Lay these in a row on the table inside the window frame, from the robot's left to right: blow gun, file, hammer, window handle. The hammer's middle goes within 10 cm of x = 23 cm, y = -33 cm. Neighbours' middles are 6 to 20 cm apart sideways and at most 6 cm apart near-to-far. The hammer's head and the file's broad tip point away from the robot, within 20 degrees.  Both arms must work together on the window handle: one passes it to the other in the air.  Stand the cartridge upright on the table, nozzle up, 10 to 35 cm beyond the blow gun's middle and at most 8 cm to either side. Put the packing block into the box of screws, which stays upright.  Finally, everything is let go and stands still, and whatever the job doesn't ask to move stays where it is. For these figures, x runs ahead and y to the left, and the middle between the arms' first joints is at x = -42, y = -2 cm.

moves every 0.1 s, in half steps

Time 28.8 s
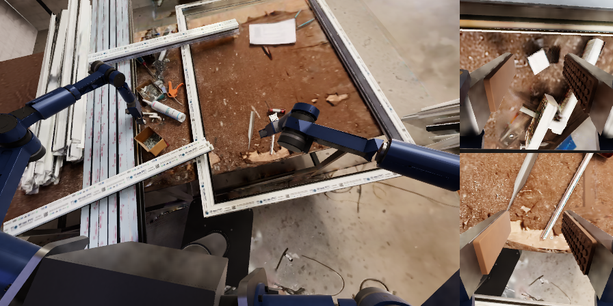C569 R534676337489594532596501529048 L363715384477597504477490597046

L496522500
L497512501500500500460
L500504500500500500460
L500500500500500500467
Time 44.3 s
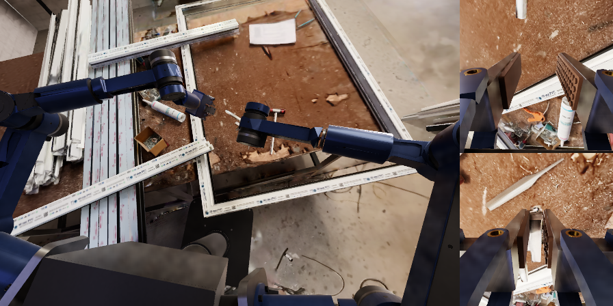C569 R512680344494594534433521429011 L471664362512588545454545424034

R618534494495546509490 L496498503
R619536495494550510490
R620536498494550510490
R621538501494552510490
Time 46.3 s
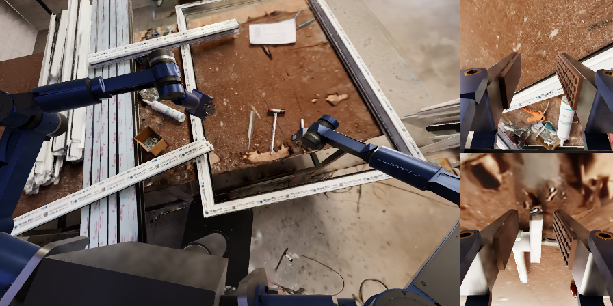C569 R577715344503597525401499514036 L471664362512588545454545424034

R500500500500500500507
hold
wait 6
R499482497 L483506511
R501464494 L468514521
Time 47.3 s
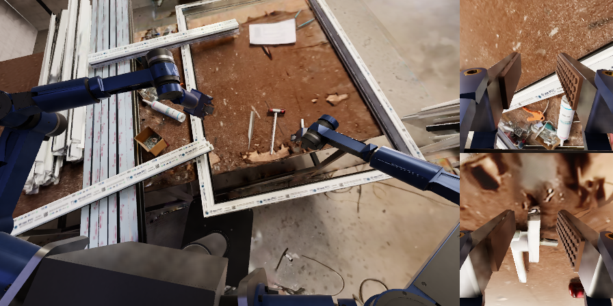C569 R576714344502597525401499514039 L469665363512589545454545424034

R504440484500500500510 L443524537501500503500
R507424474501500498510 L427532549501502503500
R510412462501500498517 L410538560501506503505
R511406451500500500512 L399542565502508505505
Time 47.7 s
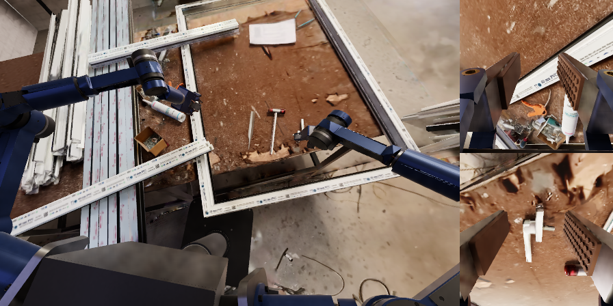C569 R577698336503597525401500514054 L453672374512588545450545426036

R512418458502502501507 L396542568502506505506
R511428465 L395544570502508505500
R509450475 L397548571502508508506
R506466485 L398550572502508508505
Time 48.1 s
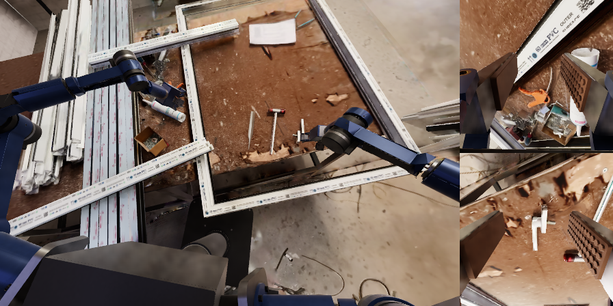C569 R579685329503597525401499515058 L432681389511588546442543431041

R504484493 L404556570501508507506
R502494501 L404562570502506505500
L415566567502506505505
L423568565502506505500
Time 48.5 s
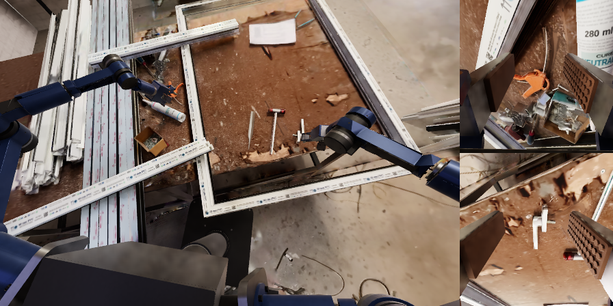C569 R579684329503597525401499515058 L412694404509588547436542436046

L446566552500504504500
L465560542
L484546528
L499536513
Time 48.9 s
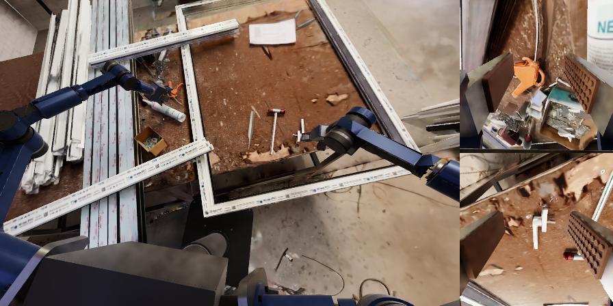C569 R579684329503597525401499515058 L406705413508588547434540436047

L503520506
L502506501
hold
hold
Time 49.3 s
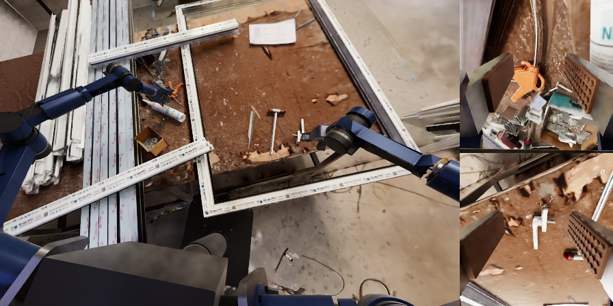C569 R579683329503597525401499515058 L406706413508588547434540436047

L509514500500502500481
L520526502500500500481
L520528502500500500479
L518528505500500500493
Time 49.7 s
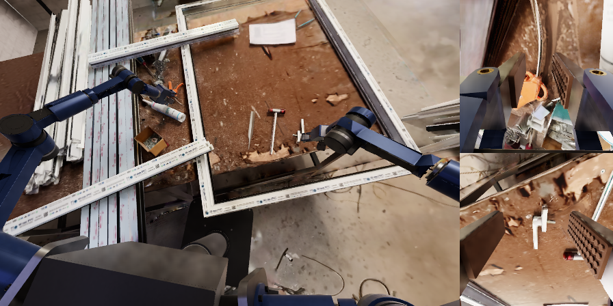C569 R579683329503597525401499515058 L409711414509588547434540437023

L511528509500500500495
L510526508
L505522507500500500494
L504518505500500500494
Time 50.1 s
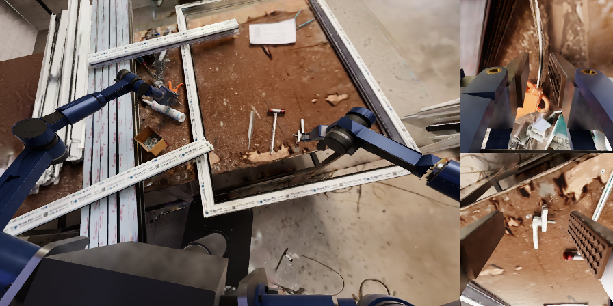C569 R579683329503597525401499515058 L411716416509588547434541437017

L503514502500500500491
L503510502500500500495
L501506503
hold
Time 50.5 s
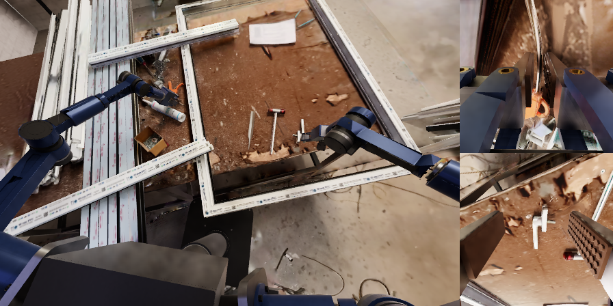C569 R579683329503597525401499515058 L411718416509588547434541437009

L500500500500500500491
L500500500500500500491
L500500500500500500495
L500500500500500500495
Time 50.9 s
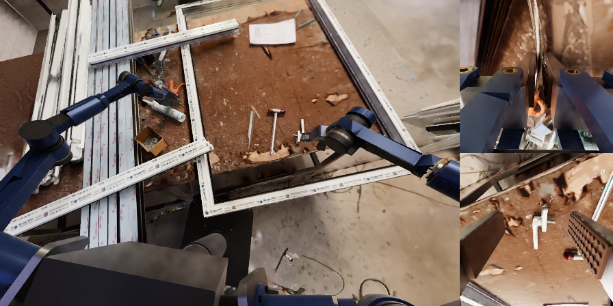C569 R579683329503597525401499515058 L411718416509588547434541437006

L501500498500500500495
hold
hold
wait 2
L496482500
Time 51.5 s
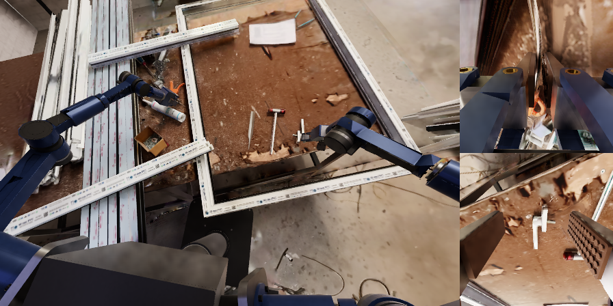C569 R579683329503597525401499515058 L412718416509588547434541437006

L495464497
L491452495
L491446495
L498444492500504500495
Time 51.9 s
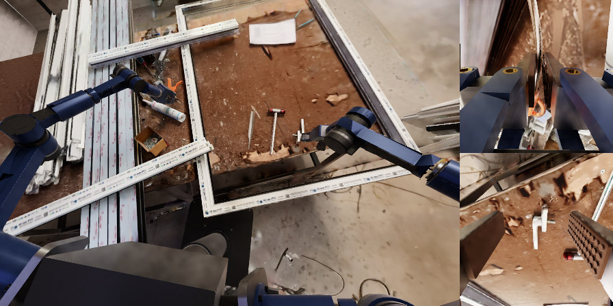C569 R579683329503597525401499515058 L411709413509588546434540437006

L505446487
L515448477500504500495
L526448469502506501495
L547456457502508501495
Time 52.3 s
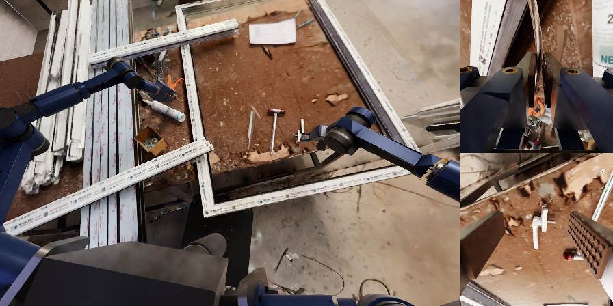C569 R579683329503597525401499515058 L416698408511588546431540439006

L566460443500510500495
L586472436500512500495
L598482435500514500495
L606494433500514500495
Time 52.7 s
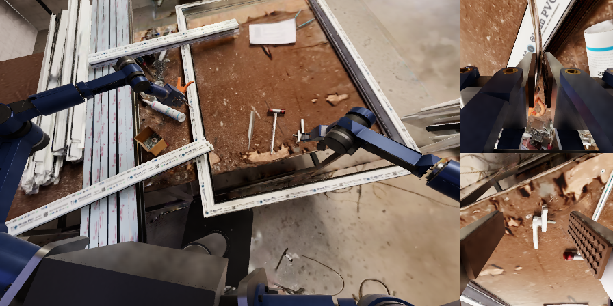C569 R579683329503597525401499515058 L433693395514588545427540445006

L608500434500514500495
L608504437500516500495
L605506439500514500495
L599510441500512500495
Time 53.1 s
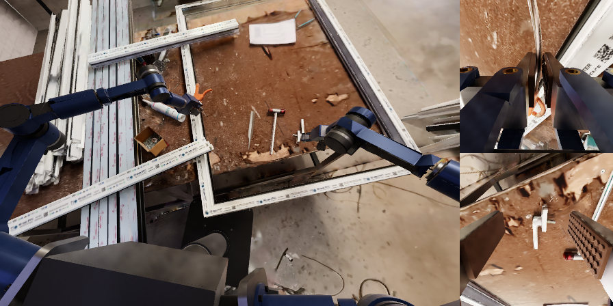C569 R579683329503597525401499515058 L455694382519588543422540453006

L602514436500514500495
L601526430500514500495
L598536426500512500495
L576548430500510500495
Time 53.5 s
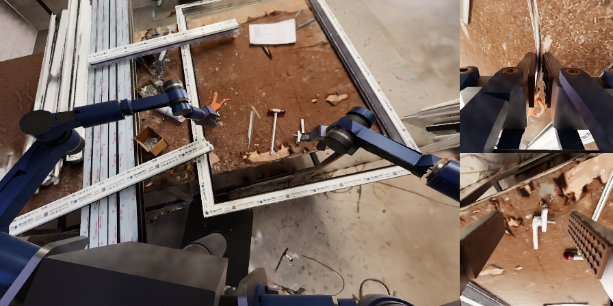C569 R579683329503597525401499515058 L476699368523588542418540460006

L557558435500510500495
L537556450500508500495
L526548462
L514534478
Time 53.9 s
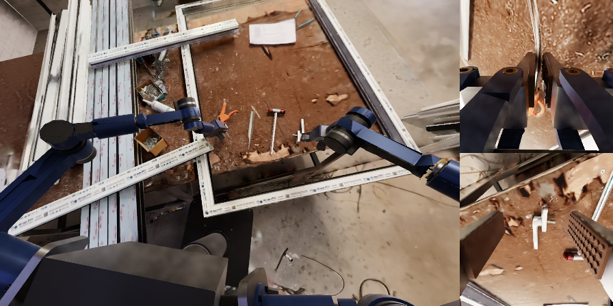C569 R579683329503597525401499515058 L483710359525588541416540464006

L508526486
L504524493
L503524495
L503522495
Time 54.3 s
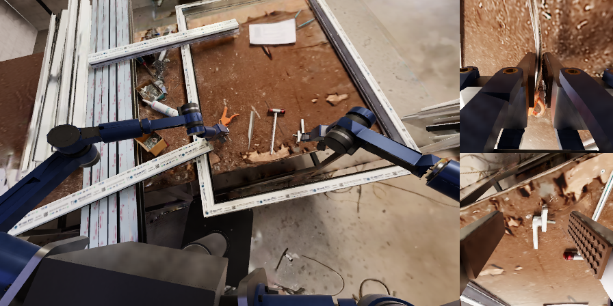C569 R579683329503597525401499515058 L484715358525588541416540464006

L502522497
L501512498500500500515
L498504499500502500515
L500500500500502500513
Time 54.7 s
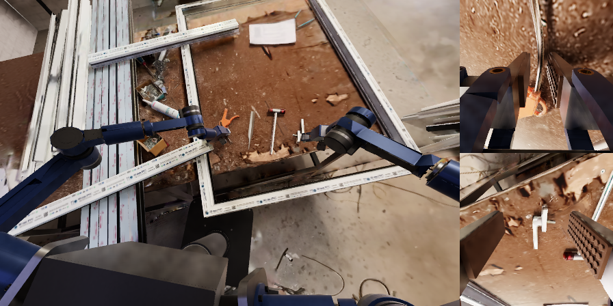C569 R579683329503597525401499515058 L485717357525588541416541464017

hold
hold
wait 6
L497484498
L491468495
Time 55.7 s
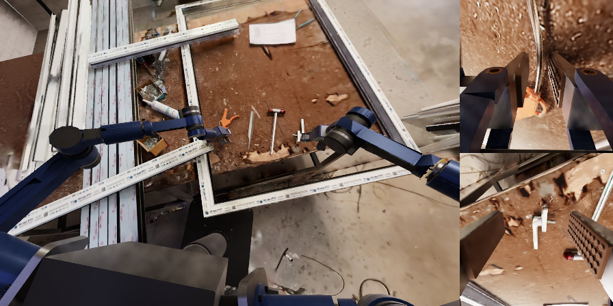C569 R579683329503597525401499515058 L484716356525588540415540465018

L500458512500498500511
L509456528500498500511
L523456549497494496540
L532456566496492495535
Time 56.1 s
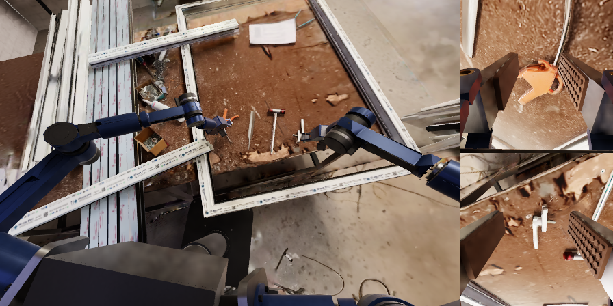C569 R579683329503597525401499515058 L486707364525588540417540461047

L497448576494490494525
L458440580493488492508
L415444574493486492500
L394452555491484491500
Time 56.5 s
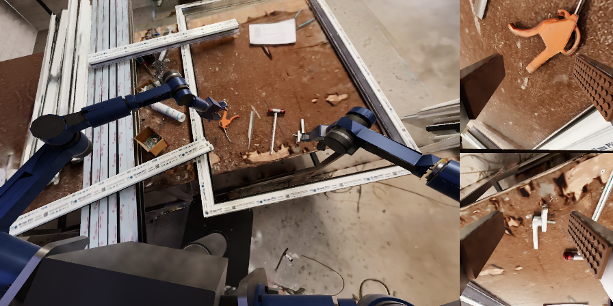C569 R579683329503597525401499515058 L476695378527589537423543453062

L380458547490484492500
L378462542490484492500
L376470538491482491500
L372478536491482491500
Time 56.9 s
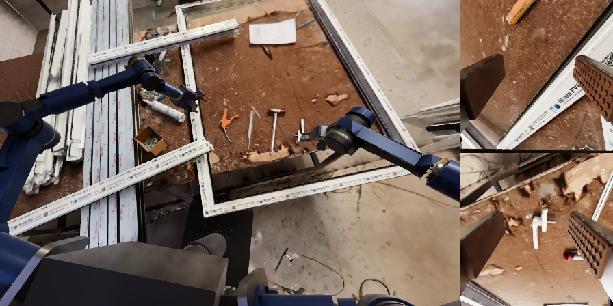C569 R579683329503597525401499515058 L451688386528590534432544441062

L370492533489484491500
L372500532490484492500
L370510528491482491500
L370518524491484491500
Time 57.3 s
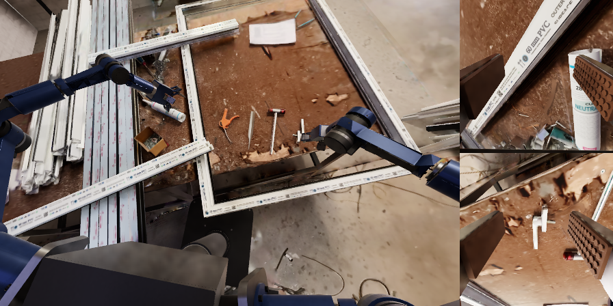C569 R579683329503597525401499515058 L425689391531590531442544431062

L368526523490484492500
L371530522490484492500
L375534522490486492500
L380536522492488493500
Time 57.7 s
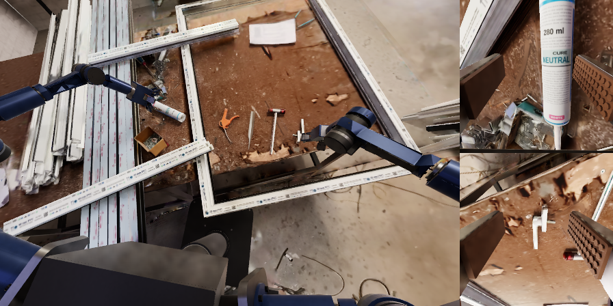C569 R579683329503597525401499515058 L399695396534590528452542423062

L401542522493488496500
L422544521495490497500
L461538517
L491536511
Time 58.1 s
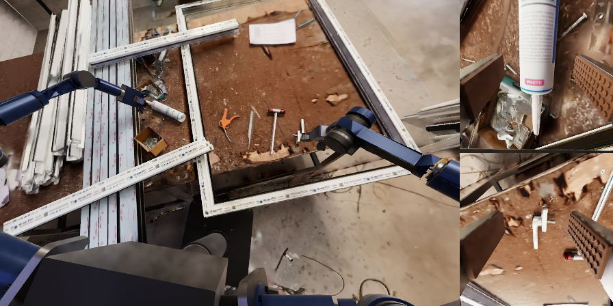C569 R579683329503597525401499515058 L385703400533590527457540419062

L503522504
L502506501
hold
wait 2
L510510499500502500500
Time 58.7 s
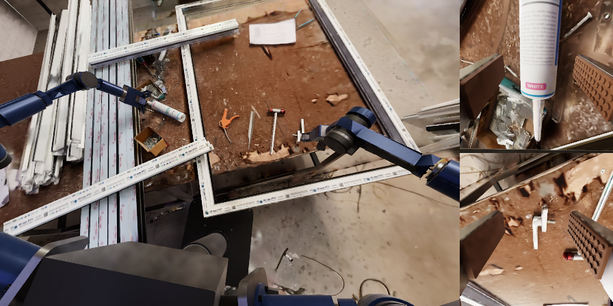C569 R579683329503597525401499515058 L385705401534590527457540419062

L521520500500504500500
L521524500
L518526501500502500500
L514526503
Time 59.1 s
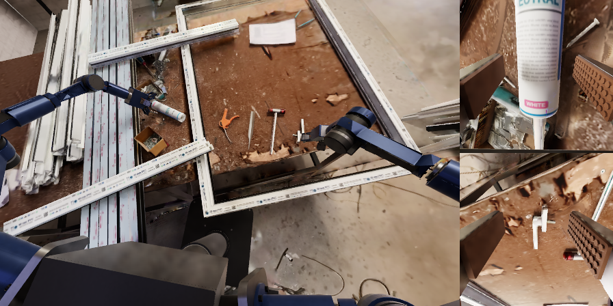C569 R579683329503597525401499515058 L389710401534590527455540420062

L512524507
L510522508
L509522505
L507520504
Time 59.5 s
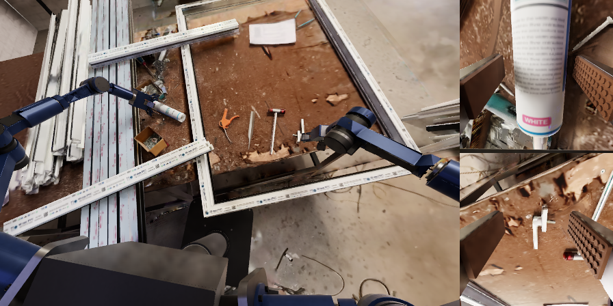C569 R579683329503597525401499515058 L391714403534590527455540420062

L504516505
L503508502500502500460
L502504501500502500460
L500502500500500500460
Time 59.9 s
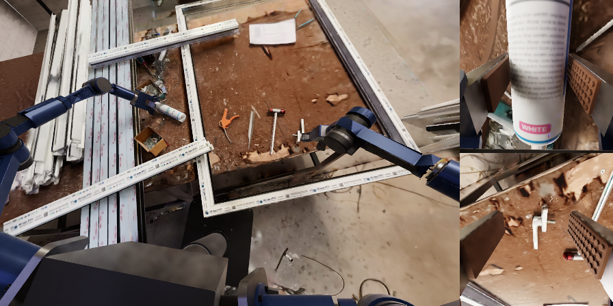C569 R579683329503597525401499515058 L392716403534590526455541421048

L500500500500500500460
L500500500500500500460
L500500500500500500460
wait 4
L501484494
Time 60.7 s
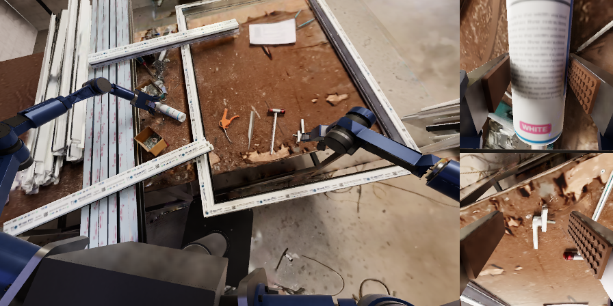C569 R579683329503597525401499515058 L392716403535590526455540421047

L502466488
L503454483
L503444486
L518428487513516498490
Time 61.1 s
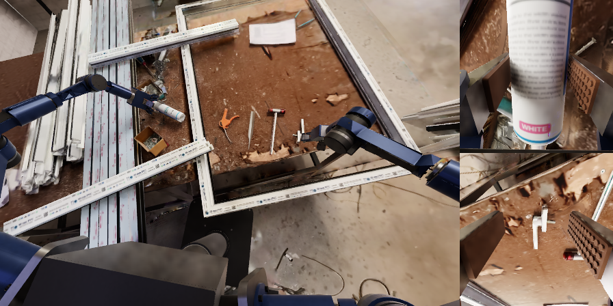C569 R579683329503597525401499515058 L394706399535590526452541423047

L530414491525530496490
L546410500538536498490
L562410507546542500490
L579414514552546501490
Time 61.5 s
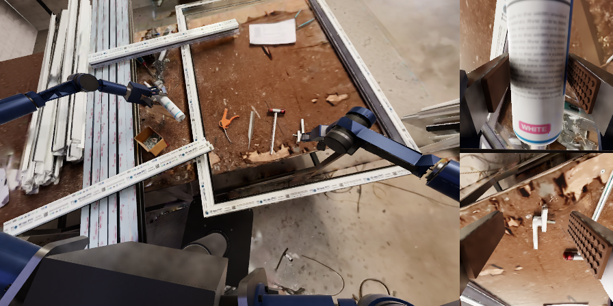C569 R579683329503597525401499515058 L406688399546579540433560457047

L586422523555544503490
L594428520559542505490
L599434519560540508490
L603442516559538510490
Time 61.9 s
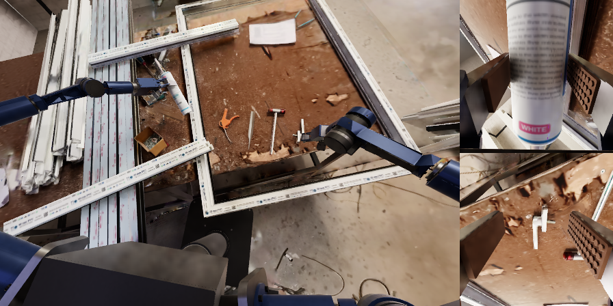C569 R579683329503597525401499515058 L425672406557560556424564509047

L609448515559534510490
L609462515558528512490
L611474509556524511490
L618494511557518513490
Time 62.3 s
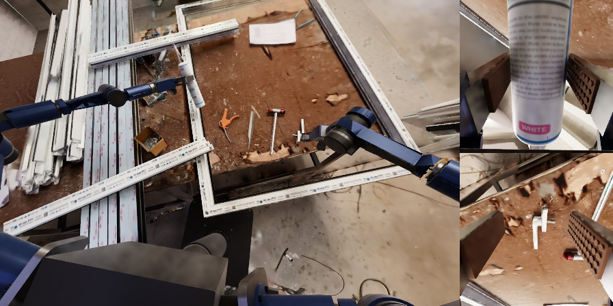C569 R579683329503597525401499515058 L448664409565538565425542551047

L622512511555514517490
L618540506548506517490
L621552508548502517490
L604558503535498515490
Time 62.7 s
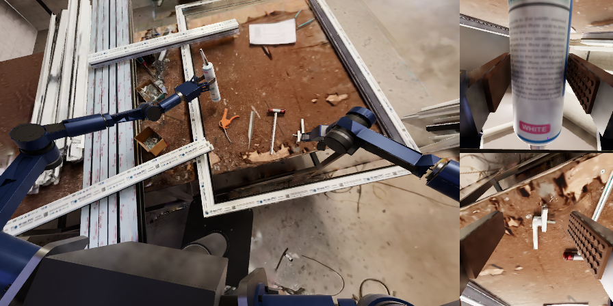C569 R579683329503597525401499515058 L472671413564521574423510563047

L582554497524494514490
L548544499514494508490
L519536499
L513522493
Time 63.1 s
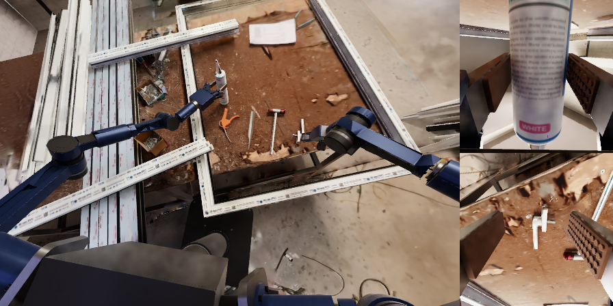C569 R579683329503597525401499515058 L481680413561518577421500562047

L502506501
hold
hold
hold
L501508498
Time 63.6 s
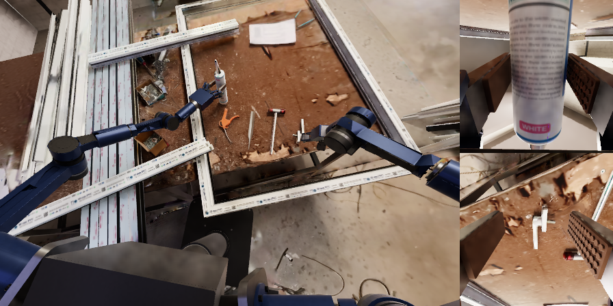C569 R579683329503597525401499515058 L481681413561518578421500562047

L500516500
L500516500
L500512500
L500510500
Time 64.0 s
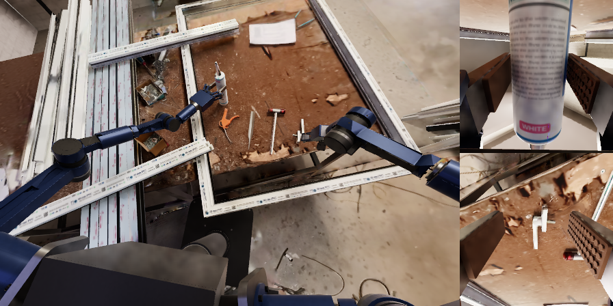C569 R579683329503597525401499515058 L481683413561518578421500562047

L500508500
L501504498500500500530
L500502500500500500530
L500500500500500500527
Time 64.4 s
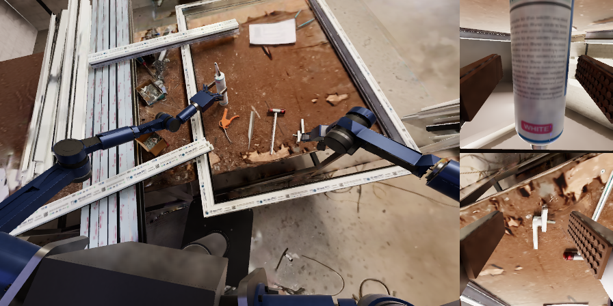C569 R579683329503597525401499515058 L481684413561518578421500562069

L500500500500500500510
hold
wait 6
L490496485
L479492472
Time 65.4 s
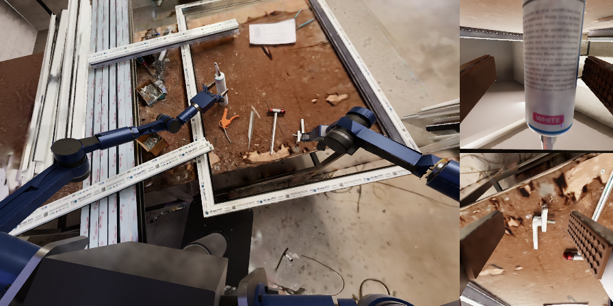C569 R579683329503597525401499515058 L482683410561517577422499562074

L461484460
L449478451
L443454454
L437428458
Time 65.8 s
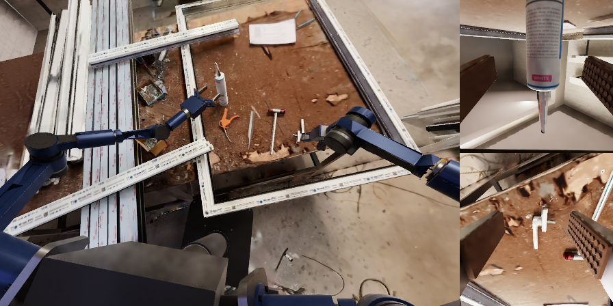C569 R579683329503597525401499515058 L471675400561517577422500562074

L438426475
L448432487
L462450495
L474466497
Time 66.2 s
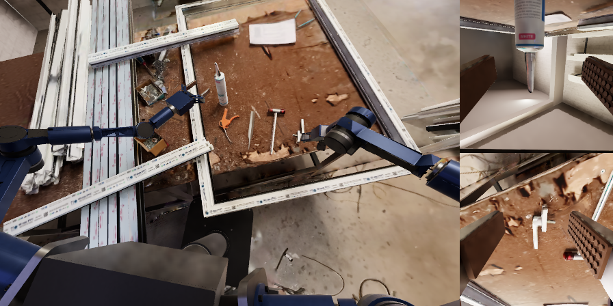C569 R579683329503597525401499515058 L462663396561517577422500562074

L488484498
L497496501
hold
hold
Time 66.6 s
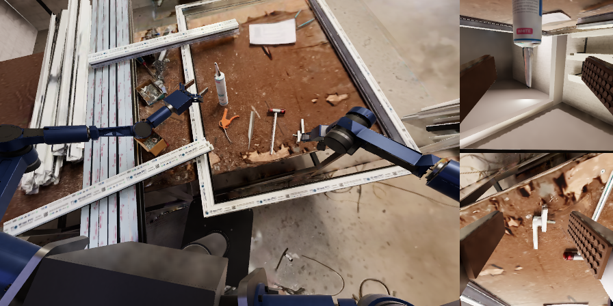C569 R579683329503597525401499515058 L461662396561517577422500562074

hold
hold
hold
hold
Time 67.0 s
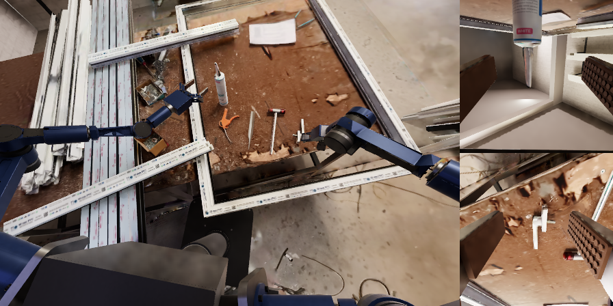C569 R579683329503597525401499515058 L461662396561517577422500562074

hold
hold
hold
hold
